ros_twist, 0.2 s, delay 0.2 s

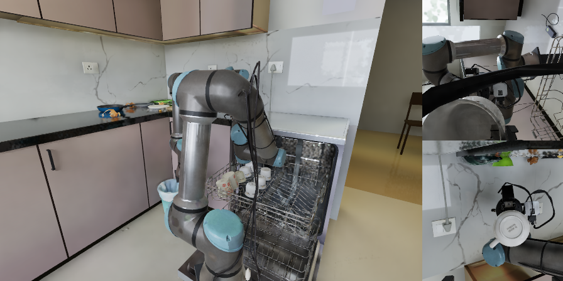R 272 159 972, 38 88 28, -92 39 3, 87. L 330 365 968, -30 -92 -25, 16 21 -96, 9. Camera -158 -838 1115, 24 92 -30, 97 -26 0

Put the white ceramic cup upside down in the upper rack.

right_twist: {linear: {x: 0.002, y: -0.001, z: -0.001}, angular: {x: 0.00, y: 0.00, z: -0.02}}
right_gripper: {position: 0.087}
left_twist: {linear: {x: 0.001, y: 0.003, z: -0.002}, angular: {x: 0.01, y: 0.01, z: 0.01}}
left_gripper: {position: 0.000}
